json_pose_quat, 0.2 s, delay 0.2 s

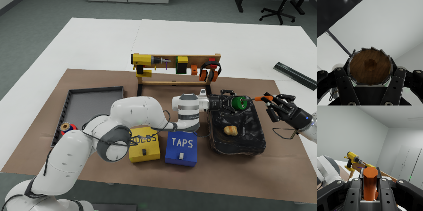R 473 -386 341, 54 82 20, 75 -58 32, 21. L 546 -355 199, 4 -100 9, 81 9 58, 66. Camera 17 7 866, 58 7 -81, 10 -100 -1
{"right": {"position": [0.473, -0.386, 0.341], "rotation": [0.248, -0.503, -0.387, -0.732], "gripper": 0.021}, "left": {"position": [0.546, -0.355, 0.199], "rotation": [0.663, 0.593, 0.322, -0.323], "gripper": 0.066}}

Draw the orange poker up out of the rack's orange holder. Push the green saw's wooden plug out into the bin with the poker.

{"right": {"position": [0.464, -0.393, 0.348], "rotation": [0.254, -0.509, -0.387, -0.726], "gripper": 0.000}, "left": {"position": [0.531, -0.365, 0.219], "rotation": [0.669, 0.592, 0.302, -0.332], "gripper": 0.025}}
